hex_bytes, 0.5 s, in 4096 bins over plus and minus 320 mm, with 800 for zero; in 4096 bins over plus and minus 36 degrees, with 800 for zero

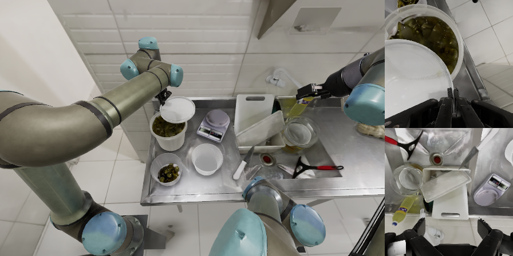R 429 400 443, -1 86 50, -100 2 -5, 88. L -159 614 633, 4 100 -3, -91 5 41, 4. Camera 828, 0 80 60, 100 0 0

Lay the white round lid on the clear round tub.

8008008008008008000009628478458388027FFFFF
